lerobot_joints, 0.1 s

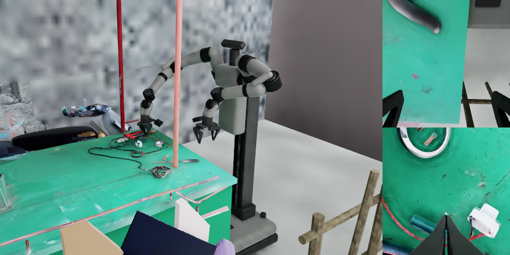R joints -64 47 -79 -78 -16 -11 -59, 455 -246 65, -1 0 -100, 81 58 -1, 1. L joints -54 72 -74 -142 -7 59 -57, 310 172 141, 3 0 -100, -100 1 -3, 89. Camera 1312 1494 817, -53 -78 -34, -83 56 0
{"right_j1.pos": -63.8, "right_j2.pos": 46.9, "right_j3.pos": -79.5, "right_j4.pos": -77.7, "right_j5.pos": -16.0, "right_j6.pos": -10.6, "right_j7.pos": -58.7, "right_grip.pos": 2, "left_j1.pos": -54.0, "left_j2.pos": 72.3, "left_j3.pos": -73.8, "left_j4.pos": -142.2, "left_j5.pos": -6.9, "left_j6.pos": 59.1, "left_j7.pos": -57.3, "left_grip.pos": 99}

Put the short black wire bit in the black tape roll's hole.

{"right_j1.pos": -64.6, "right_j2.pos": 47.8, "right_j3.pos": -81.1, "right_j4.pos": -80.4, "right_j5.pos": -18.0, "right_j6.pos": -11.9, "right_j7.pos": -57.0, "right_grip.pos": 0, "left_j1.pos": -53.7, "left_j2.pos": 72.6, "left_j3.pos": -74.0, "left_j4.pos": -142.3, "left_j5.pos": -7.0, "left_j6.pos": 58.9, "left_j7.pos": -56.9, "left_grip.pos": 99}
